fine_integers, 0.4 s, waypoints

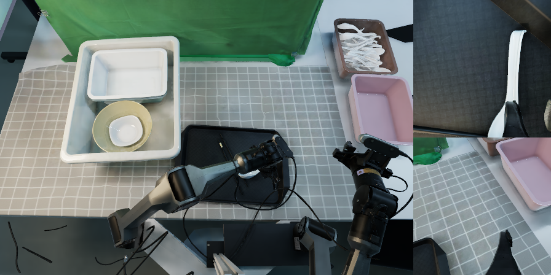R 218 -387 275, 74 -32 -59, -39 -92 0, 53. L 218 -166 70, 10 -16 -98, -84 -54 0, 30. Camera -26 43 943, 38 0 -93, 2 -100 1
21791,-38730,27542,25954,-5292,13132,5335,21801,-16578,7024,26642,-14538,2588,3006

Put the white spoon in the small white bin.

21775,-38733,27534,25950,-5288,13130,5388,23040,-17147,2077,26158,-15408,2392,2962
